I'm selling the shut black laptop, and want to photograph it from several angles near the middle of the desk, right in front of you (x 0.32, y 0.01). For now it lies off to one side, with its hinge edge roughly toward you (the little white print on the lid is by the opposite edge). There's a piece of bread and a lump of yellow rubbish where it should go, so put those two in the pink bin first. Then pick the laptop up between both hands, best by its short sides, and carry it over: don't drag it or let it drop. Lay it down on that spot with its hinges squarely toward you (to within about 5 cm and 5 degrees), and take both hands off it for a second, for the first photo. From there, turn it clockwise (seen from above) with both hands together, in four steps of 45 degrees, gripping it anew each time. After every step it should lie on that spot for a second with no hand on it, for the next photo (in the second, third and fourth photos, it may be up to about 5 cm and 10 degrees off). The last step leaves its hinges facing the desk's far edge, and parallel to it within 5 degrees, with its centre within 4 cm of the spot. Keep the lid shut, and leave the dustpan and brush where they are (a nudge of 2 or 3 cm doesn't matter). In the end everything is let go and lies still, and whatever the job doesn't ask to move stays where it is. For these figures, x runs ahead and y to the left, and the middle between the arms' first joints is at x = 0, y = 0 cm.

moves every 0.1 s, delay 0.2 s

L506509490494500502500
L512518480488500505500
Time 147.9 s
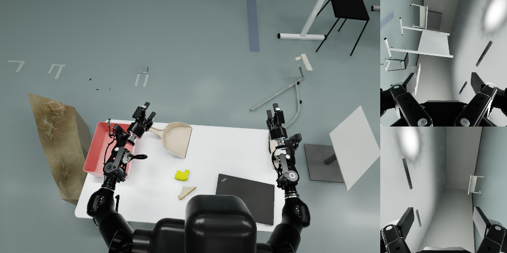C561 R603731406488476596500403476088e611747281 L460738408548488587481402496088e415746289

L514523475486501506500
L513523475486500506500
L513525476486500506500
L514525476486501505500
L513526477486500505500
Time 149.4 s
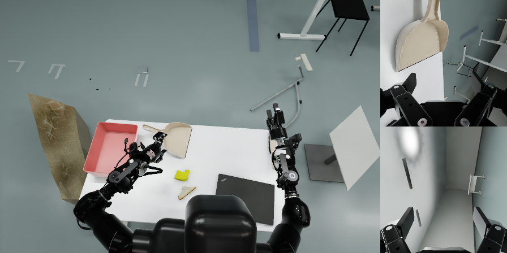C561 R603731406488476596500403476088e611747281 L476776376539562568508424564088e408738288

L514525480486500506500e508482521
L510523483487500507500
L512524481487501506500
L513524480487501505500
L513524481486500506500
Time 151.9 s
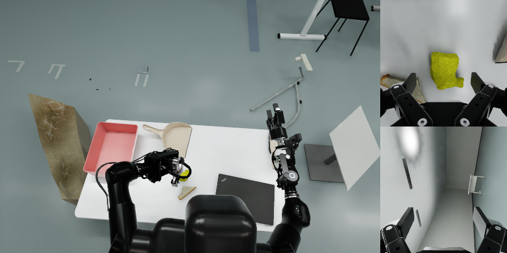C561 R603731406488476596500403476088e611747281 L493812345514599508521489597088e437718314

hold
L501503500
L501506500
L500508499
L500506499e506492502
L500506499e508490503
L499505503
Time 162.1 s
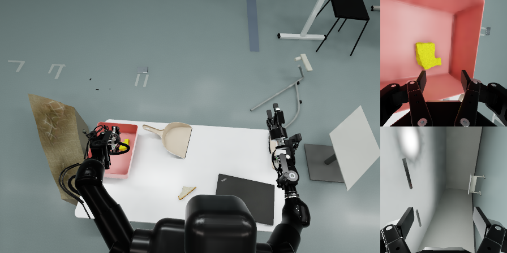C561 R603731406488476596500403476088e611747281 L410787387495587550501450587060e420694304

hold
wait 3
L511498492
L523497484500499499500
L530497481500500498506
L530498481500500498506
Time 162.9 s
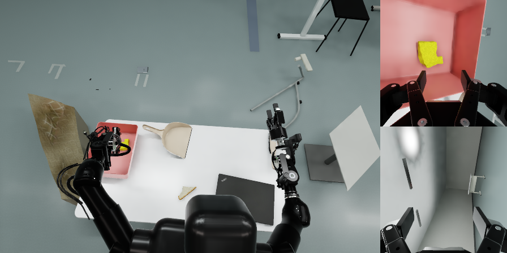C561 R603731406488476596500403476088e611747281 L414787383494587549500451587060e419692303

L530500481499499498507
L530501481499499497500
L530501481499499497506
L529503481499498497500
L530504481499498496506e496501497
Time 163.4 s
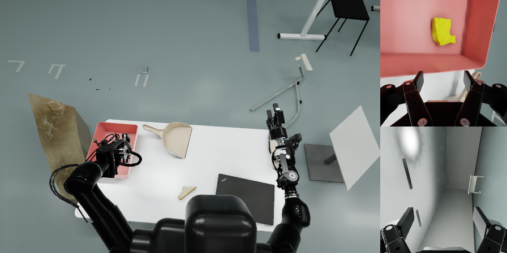C561 R603731406488476596500403476088e611747281 L427787374496588548497452588068e418686300

L530505481498498496500e496503498
L529507480498498496505
L529507480498498496500
L530508479497498495505
L530509480498498495500
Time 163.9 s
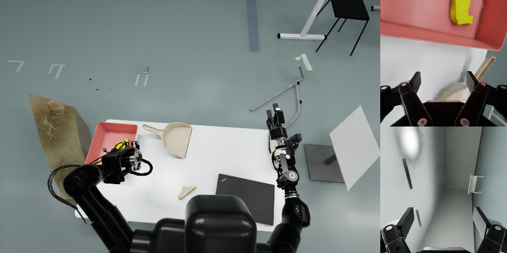C561 R603731406488476596500403476088e611747281 L441789364500589546490454588076e417686299

L529510480498497495506
L529510479497497495500
L529510480496497494500e511502509
L529511480496497494500e512501509
L528510481497497494500
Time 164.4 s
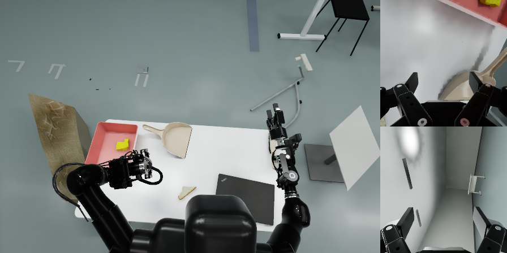C561 R603731406488476596500403476088e611747281 L455793354505591542480460589083e419688301

L529511480497497494500
L529512479497496493500
L529512479496496492500
L528513479495496492500e511509510
L528513480496495492500e512510510
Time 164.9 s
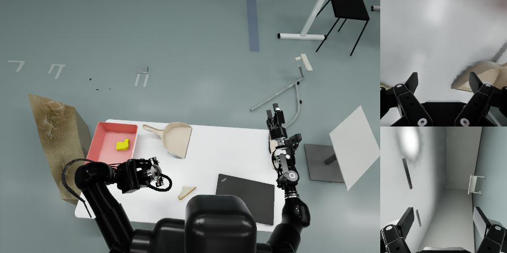C561 R603731406488476596500403476088e611747281 L470798343514592537468469589083e423692306

L528513480496495492500
L528514479495495492500
L528514479495495491500
L528514479495495491500
L525514480495494491500
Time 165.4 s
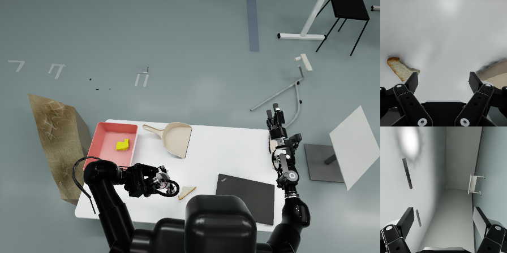C561 R603731406488476596500403476088e611747281 L484804334525591532455481588083e427698309

L522512483496495492500
L517510486497496494500
L510506492498498497500
L508505493498498497500
L509505494498498497500
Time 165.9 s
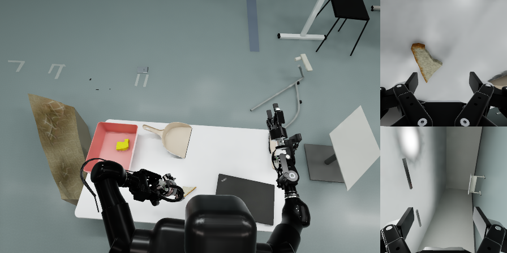C561 R603731406488476596500403476088e611747281 L492809327533590530447491585083e429706312

L508506493498498497500
L507505495499498497500
L506504496499498498500
L506504496499499498500e507500503
L506504496499498497500e508500503
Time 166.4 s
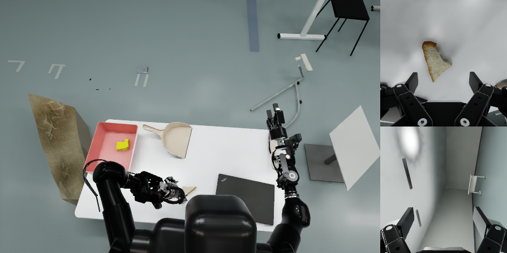C561 R603731406488476596500403476088e611747281 L496811324537589528444497583083e430709312

L505503496
L503502498
L501502498
L501501499
hold
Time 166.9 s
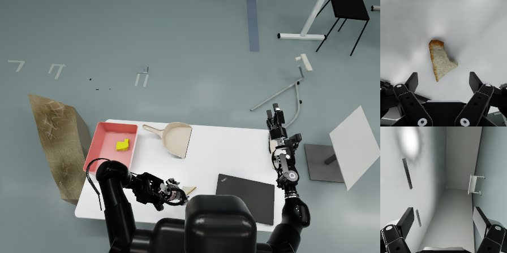C561 R603731406488476596500403476088e611747281 L498812323538588528443499582083e434710313

hold
L506514505494500506500
L511527509490500512500
L512517510494501508500
L507507504
L501506501
L501506500
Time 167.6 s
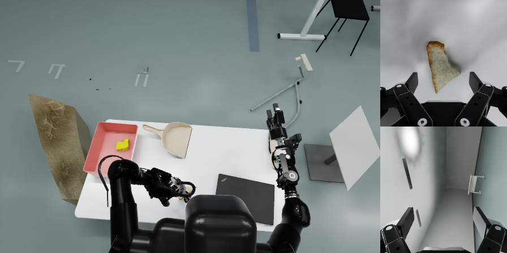C561 R603731406488476596500403476088e611747281 L501819325528594519443500582083e442712316

L500505499
L500503499500500500460e506498501
L500501499500500500460e506497501
L500500501501500500460
L500500500500500500460
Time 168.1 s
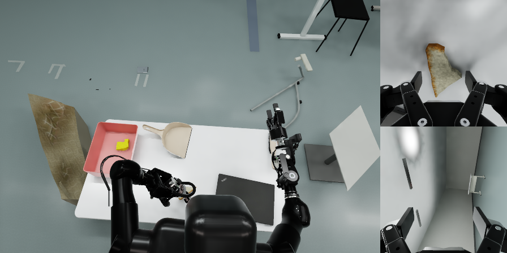C561 R603731406488476596500403476088e611747281 L501821325528594519443500582052e443713316

L500500499500500500460
L500500499500500500460
L500500500500500500460
L500493500
L500485500
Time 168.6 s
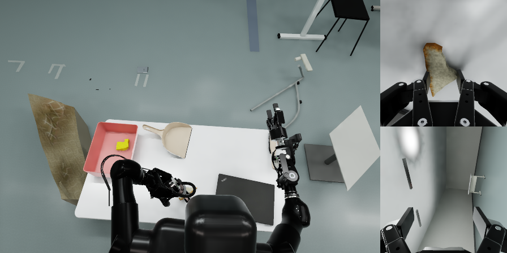C561 R603731406488476596500403476088e611747281 L501821325528594520443500582046e443712316

L496470504
L491460508
L494472508
L499489505
L501498501
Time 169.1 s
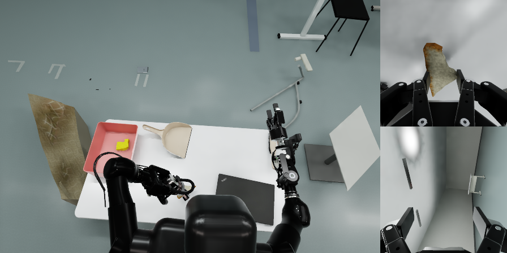C561 R603731406488476596500403476088e611747281 L499810326528594519443500582046e439704315

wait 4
L487494505501498501490
L475489509502495503490
L468487512503494503490
L468487512503495503490
L467488513502494503490
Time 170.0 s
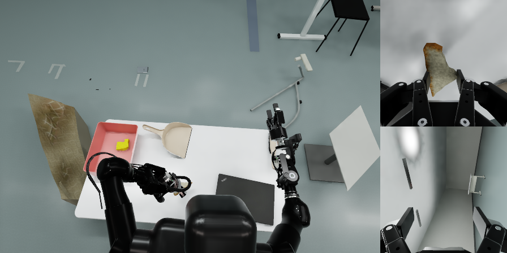C561 R603731406488476596500403476088e611747281 L493806329526594522439498579046e435699313

L468488513502494503490
L468488512503495503490
L468488512503495503490
L468489512502495503490
L467489512502495502490
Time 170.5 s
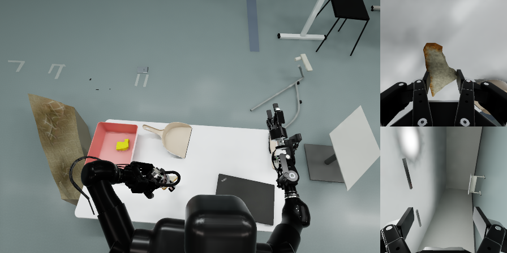C561 R603731406488476596500403476088e611747281 L477800335518594528432491573046e425693307

L467489512502495502490
L466490513502495503490
L467490514503495503490
L467491514503495502490
L466492513502495502490
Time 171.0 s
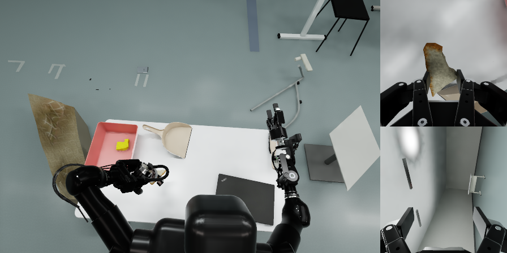C561 R603731406488476596500403476088e611747281 L461794341512594533427486567046e416689300

L465492513502495502490
L466492513502495502490
L466493513502495503490e494494489
L465494513502495503490e496494491
L465494514503496502490
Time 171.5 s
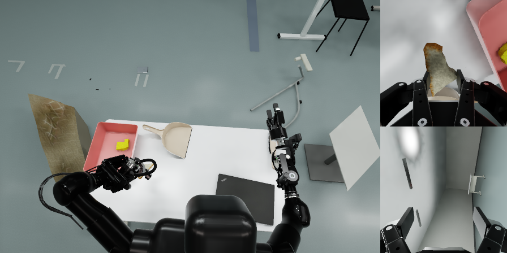C561 R603731406488476596500403476088e611747281 L443790348505593537423480560046e410687292

L465495514503496502490
L465497513502495502490
L465498513501496502490
L465500512501496502490
L464502511502496503490
